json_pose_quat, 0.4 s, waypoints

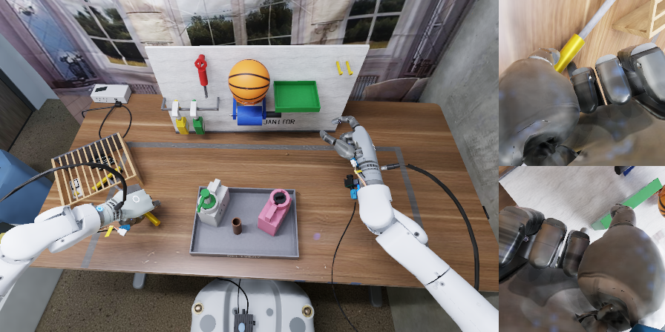R 661 -215 230, 63 65 -42, -72 70 0, 45, tips -61 -132 236, -57 -186 238, -27 -138 139, -6 -140 136, 14 -147 129. L 470 340 41, 24 31 -92, 85 -53 4, 15, tips -57 144 234, -58 170 236, -27 136 142, -7 138 139, 12 145 130. Camera 152 3 853, 52 1 -85, 2 -100 -1
{"right": {"position": [0.661, -0.215, 0.230], "rotation": [0.495, -0.328, 0.777, 0.208], "gripper": 0.045, "thumb": [-0.061, -0.132, 0.236], "index": [-0.057, -0.186, 0.238], "middle": [-0.027, -0.138, 0.139], "ring": [-0.006, -0.140, 0.136], "little": [0.014, -0.147, 0.129]}, "left": {"position": [0.470, 0.340, 0.041], "rotation": [0.078, -0.855, -0.479, -0.182], "gripper": 0.015, "thumb": [-0.057, 0.144, 0.234], "index": [-0.058, 0.170, 0.236], "middle": [-0.027, 0.136, 0.142], "ring": [-0.007, 0.138, 0.139], "little": [0.012, 0.145, 0.130]}}

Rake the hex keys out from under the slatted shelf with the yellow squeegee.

{"right": {"gripper": 0.047, "index": [-0.057, -0.185, 0.238]}, "left": {"position": [0.491, 0.351, 0.030], "rotation": [0.083, -0.851, -0.479, -0.198], "gripper": 0.000, "thumb": [-0.057, 0.143, 0.235]}}
